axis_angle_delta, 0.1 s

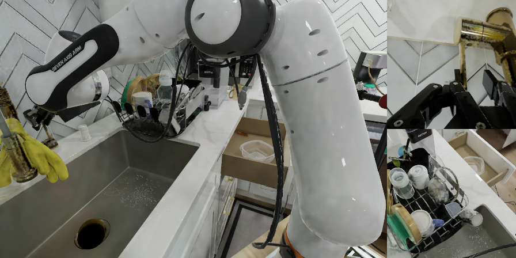R 671 477 133, 46 43 -77, -69 73 -1, 35. Camera -103 368 426, 75 -47 -46, -53 -85 0

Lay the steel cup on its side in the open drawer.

position: -1.2 -3.5 2.7; rotation: -0.21 0.47 -0.86 2.5; gripper: 4.9
